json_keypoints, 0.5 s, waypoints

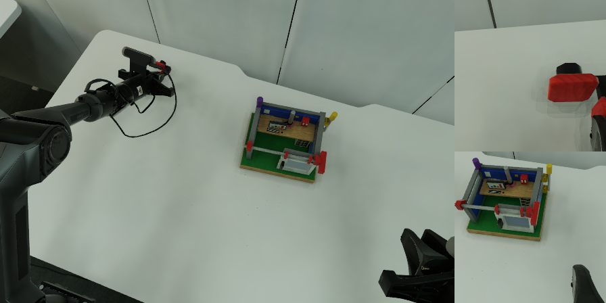R 285 -228 333, 73 24 -65, 27 -96 -5, 22. L 620 358 38, 82 -7 -57, -10 -100 -1, 4. Camera 164 -1 733, 38 13 -92, 31 -95 0
{"right": {"points": [198.2, -256.2, 410.7, 279.8, -207.8, 334.3, 291.0, -247.8, 332.3]}, "left": {"points": [521.8, 366.7, 106.4, 618.8, 345.7, 37.9, 621.2, 370.0, 38.2]}}

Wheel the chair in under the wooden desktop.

{"right": {"points": [198.3, -256.2, 410.8, 279.7, -207.5, 334.3, 291.1, -247.8, 332.3]}, "left": {"points": [515.9, 364.5, 123.6, 609.0, 356.1, 47.6, 612.7, 375.1, 52.7]}}
